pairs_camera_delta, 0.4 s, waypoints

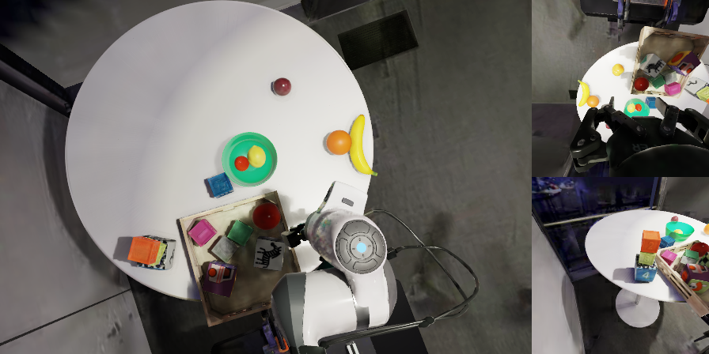R 101 100 877, -7 1 100, -92 39 -7, 88. Camera 1160, 0 -13 -99

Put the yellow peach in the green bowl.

position x=+48 y=+20 z=+178 rotation rx=-6.8 ry=+4.4 rz=+1.9
